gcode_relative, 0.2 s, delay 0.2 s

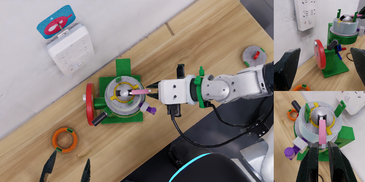R 244 -70 250, 57 63 -54, 81 -53 24, 10. L 225 167 244, 62 -78 -5, -78 -62 1, 69. Camera 127 59 1050, 17 -12 -98, -60 -80 0

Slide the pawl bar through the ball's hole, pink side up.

T1 G91 G1 X1.7 Y2.3 Z-0.1 A-0.1 B-0.1 C0.1 S0.0
T2 G91 G1 X0.0 Y0.0 Z0.0 A0.0 B0.0 C0.0 S70.2
